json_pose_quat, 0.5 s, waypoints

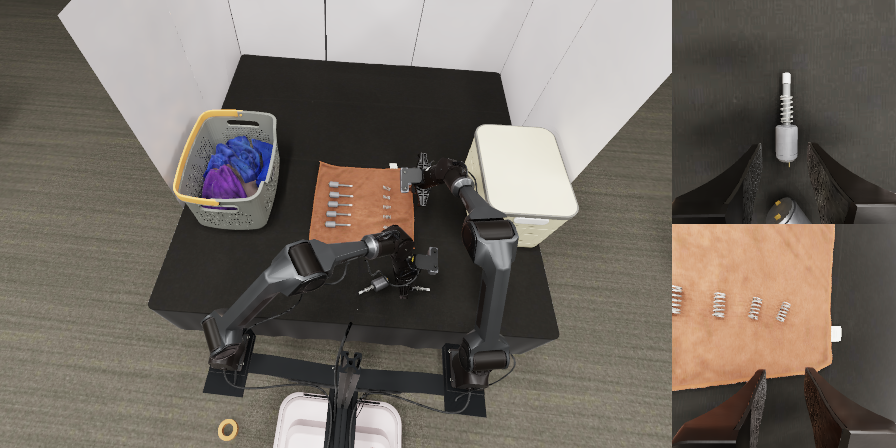R 544 -171 100, 44 30 -85, 88 4 47, 29. L 226 -163 48, -4 -28 -96, -100 8 2, 36. Camera -198 22 1031, 52 3 -85, 7 -100 0
{"right": {"position": [0.544, -0.171, 0.100], "rotation": [0.067, 0.638, 0.718, 0.270], "gripper": 0.029}, "left": {"position": [0.226, -0.163, 0.048], "rotation": [0.111, 0.672, -0.727, 0.088], "gripper": 0.036}}

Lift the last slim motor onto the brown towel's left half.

{"right": {"rotation": [0.068, 0.637, 0.719, 0.270], "gripper": 0.030}, "left": {"position": [0.223, -0.164, 0.015], "rotation": [0.114, 0.674, -0.725, 0.089]}}
